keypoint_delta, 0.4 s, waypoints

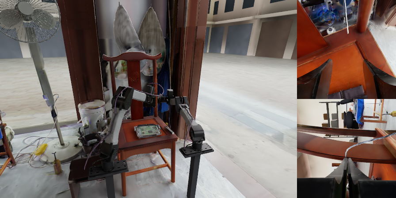R 32 531 1442, -100 1 10, 0 100 -2, 1. L 12 507 1245, 8 43 90, 100 1 -9, 48. Camera 1094, 0 34 94, 100 0 0

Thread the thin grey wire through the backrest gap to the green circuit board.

R501500501500506501500497501 L500500500496500500504500500
